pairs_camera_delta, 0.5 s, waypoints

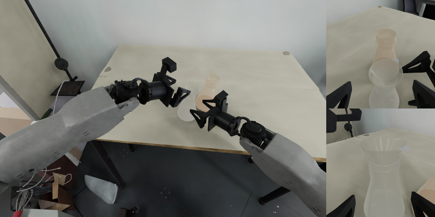R 139 -6 629, -64 -43 63, 76 -49 43, 71. L 61 -77 578, 78 -18 60, 57 62 -55, 78. Camera 560, -1 -67 -74

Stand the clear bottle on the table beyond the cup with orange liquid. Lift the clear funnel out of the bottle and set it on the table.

R: position x=+9 y=+6 z=-9 rotation rx=+0.5 ry=+0.1 rz=+0.6 grip=+1 | L: position x=-2 y=+0 z=+0 rotation rx=-0.1 ry=+0.2 rz=+0.1 grip=-1
